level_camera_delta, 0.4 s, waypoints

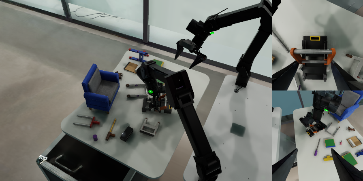R 236 834 932, -56 65 -52, -68 0 73, 94. L 112 987 793, 31 95 -4, -13 0 -99, 84. Camera 1024, 0 75 66, 100 0 0

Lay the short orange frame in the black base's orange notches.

R500500500500500500500 L499505498498500501460
